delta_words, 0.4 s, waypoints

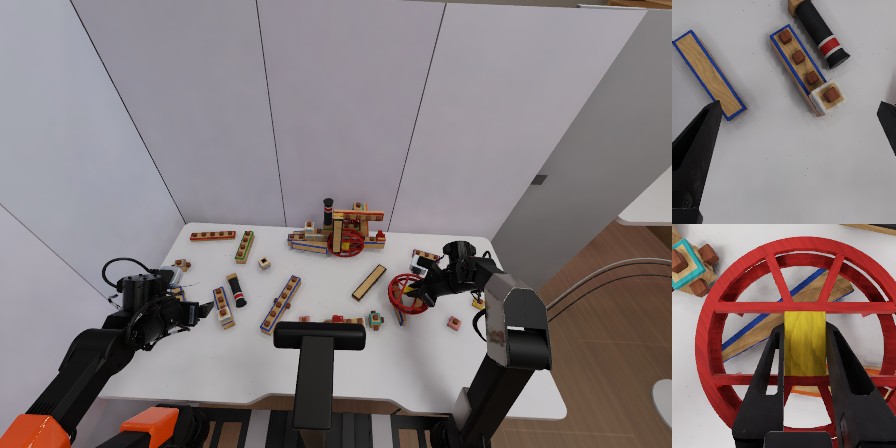R 246 723 432, -56 78 27, 47 3 88, 24. L -331 633 334, 3 72 69, 100 1 -5, 97. Camera 808, 3 72 70, 100 -4 0

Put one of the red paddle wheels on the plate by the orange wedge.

R right 139 down 12 near 40 tipaway 3 cw 7 tipleft 4 close 24
